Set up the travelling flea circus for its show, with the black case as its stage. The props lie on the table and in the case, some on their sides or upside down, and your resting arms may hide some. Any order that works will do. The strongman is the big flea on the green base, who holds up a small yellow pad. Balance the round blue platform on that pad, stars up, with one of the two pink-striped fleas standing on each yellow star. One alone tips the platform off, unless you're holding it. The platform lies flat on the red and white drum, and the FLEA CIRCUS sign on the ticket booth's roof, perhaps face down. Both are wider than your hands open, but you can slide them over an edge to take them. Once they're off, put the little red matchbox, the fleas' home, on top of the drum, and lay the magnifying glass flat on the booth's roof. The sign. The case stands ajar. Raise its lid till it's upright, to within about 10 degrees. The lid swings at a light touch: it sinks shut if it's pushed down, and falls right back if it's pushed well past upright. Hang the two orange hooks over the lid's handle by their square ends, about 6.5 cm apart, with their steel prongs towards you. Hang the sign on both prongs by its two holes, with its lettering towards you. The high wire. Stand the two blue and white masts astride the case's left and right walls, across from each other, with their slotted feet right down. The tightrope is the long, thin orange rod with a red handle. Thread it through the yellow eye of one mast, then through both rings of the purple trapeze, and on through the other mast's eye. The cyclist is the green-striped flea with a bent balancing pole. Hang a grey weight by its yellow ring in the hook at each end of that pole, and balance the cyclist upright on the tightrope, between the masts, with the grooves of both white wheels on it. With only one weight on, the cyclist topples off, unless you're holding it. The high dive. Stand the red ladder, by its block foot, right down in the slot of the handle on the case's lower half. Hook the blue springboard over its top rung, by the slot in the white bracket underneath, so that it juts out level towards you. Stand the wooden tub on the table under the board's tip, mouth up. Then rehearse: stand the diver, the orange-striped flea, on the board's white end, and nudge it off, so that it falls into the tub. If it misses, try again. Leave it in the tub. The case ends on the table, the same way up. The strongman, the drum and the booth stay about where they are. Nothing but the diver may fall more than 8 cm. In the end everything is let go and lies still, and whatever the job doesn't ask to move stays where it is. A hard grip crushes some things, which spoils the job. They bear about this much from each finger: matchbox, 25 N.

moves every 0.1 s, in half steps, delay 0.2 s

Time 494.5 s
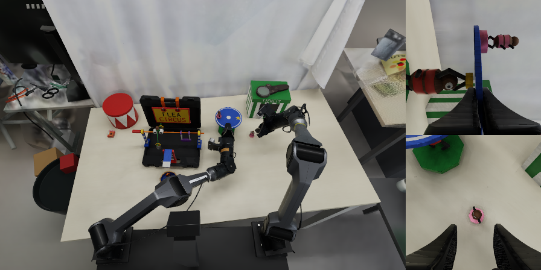C558 R568716397464587533568500573034 L530710398510500600500400500005

R497526510
R498520508
R496516506
R496512506
R498510508
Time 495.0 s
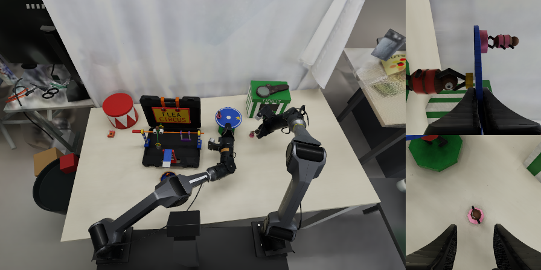C558 R568719397464587533568500573034 L530710398510500600500400500005

R498508508
R496508508
R498506506
R498502504
hold
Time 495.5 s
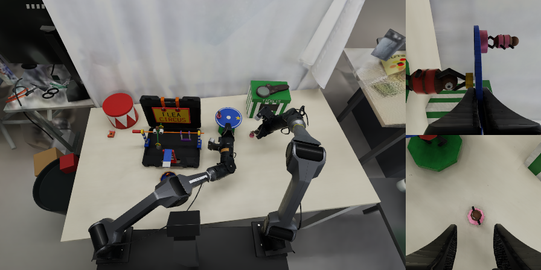C558 R568720397464587533568501573034 L530710398510500600500400500005

hold
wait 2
R496508502500498500500
R494516504500496500500
R489534509500494500500
R487540513500492498500
